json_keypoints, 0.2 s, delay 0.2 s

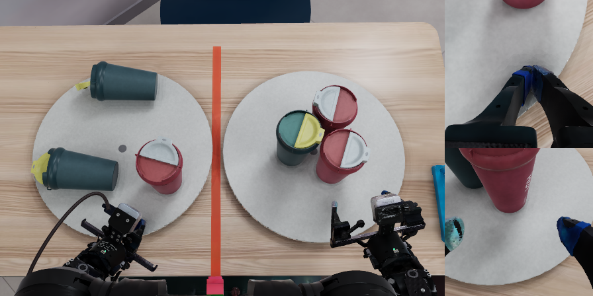R 219 -267 115, 84 19 -50, 21 -98 -1, 90. L 183 153 36, 62 -36 -69, -51 -86 0, 0. Camera 16 -22 964, 34 2 -94, 2 -100 -1
{"right": {"points": [118.1, -289.5, 175.5, 207.6, -213.2, 115.6, 231.0, -320.4, 114.6]}, "left": {"points": [108.8, 196.4, 119.2, 178.4, 144.3, 35.9, 188.5, 161.6, 36.0]}}

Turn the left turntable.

{"right": {"points": [118.1, -289.5, 175.5, 207.5, -212.8, 115.6, 231.1, -320.8, 114.6]}, "left": {"points": [91.4, 251.7, 111.2, 155.0, 204.1, 20.7, 165.2, 221.3, 21.0]}}
